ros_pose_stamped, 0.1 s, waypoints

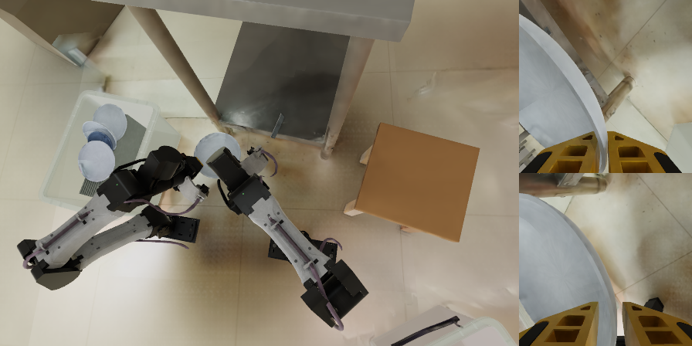R 191 4 363, 37 44 -82, -53 -62 -57, 14. L 189 107 364, 50 -25 -83, -57 62 -53, 3. Camera 31 -214 1126, 21 17 -96, 17 -98 -14
right_pose: {position: {x: 0.1910, y: 0.0041, z: 0.3629}, orientation: {x: -0.895, y: 0.330, z: -0.099, w: 0.283}}
right_gripper: {position: 0.0143}
left_pose: {position: {x: 0.1892, y: 0.1070, z: 0.3639}, orientation: {x: -0.373, y: 0.880, z: -0.222, w: 0.191}}
left_gripper: {position: 0.0031}

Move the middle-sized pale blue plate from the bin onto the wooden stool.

right_pose: {position: {x: 0.1904, y: 0.0046, z: 0.3635}, orientation: {x: -0.895, y: 0.330, z: -0.096, w: 0.284}}
right_gripper: {position: 0.0000}
left_pose: {position: {x: 0.1886, y: 0.1073, z: 0.3653}, orientation: {x: -0.378, y: 0.877, z: -0.224, w: 0.193}}
left_gripper: {position: 0.0000}
